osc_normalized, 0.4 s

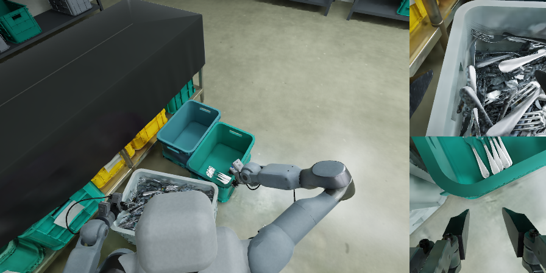R 451 -253 290, 30 13 -95, 51 -86 5, 37. L 413 337 361, 77 -20 -61, -26 -97 -1, 101. Camera -107 -56 1471, 62 -4 -79, -10 -99 -3

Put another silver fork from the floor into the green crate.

[-0.296, -0.129, -0.167, 0.049, 0.060, -0.291, 0.24, 0.000, 0.000, 0.000, 0.000, 0.000, 0.000, -1.00]
